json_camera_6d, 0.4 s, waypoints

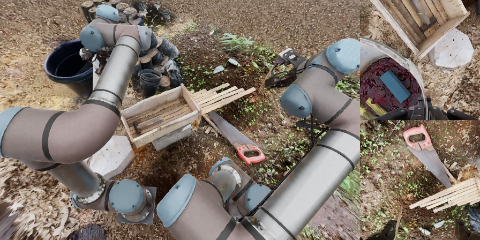R 379 -125 736, 3 5 100, -100 -1 3, 87. L -356 -192 917, -32 63 71, -22 67 -70, 5. Camera 1064, 0 -52 -85
{"right": {"position": [0.379, -0.125, 0.736], "rotation": [-0.014, 0.999, -0.052, -1.000, -0.012, 0.029], "gripper": 0.087}, "left": {"position": [-0.356, -0.192, 0.917], "rotation": [0.922, 0.379, 0.072, -0.222, 0.674, -0.705], "gripper": 0.005}}

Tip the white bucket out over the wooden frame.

{"right": {"position": [0.379, -0.125, 0.736], "rotation": [-0.014, 0.999, -0.052, -1.000, -0.012, 0.029], "gripper": 0.087}, "left": {"position": [-0.304, -0.255, 0.877], "rotation": [0.491, 0.871, -0.022, -0.463, 0.239, -0.854], "gripper": 0.000}}
